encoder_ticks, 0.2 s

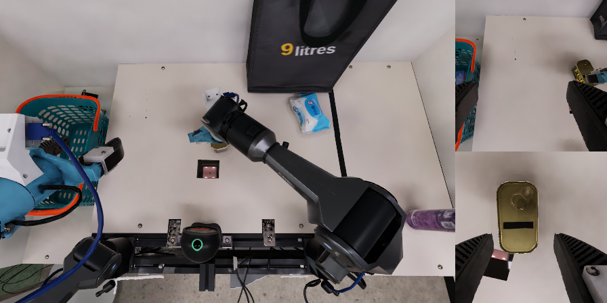R joints 44 107 -87 -9 62 35, 319 -9 241, 25 6 -97, 26 -97 1, 67. L joints -28 47 -63 15 68 -25, 226 238 435, 70 -9 -70, -5 -100 7, 95. Camera 92 -33 827, 29 1 -96, 0 -100 -1
2545,3271,1057,1943,2756,2444,67,1732,2582,1333,2218,2820,1764,95

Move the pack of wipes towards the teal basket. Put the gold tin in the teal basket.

2482,3208,1118,1965,2743,2363,72,1667,2645,1352,2237,2784,1669,94
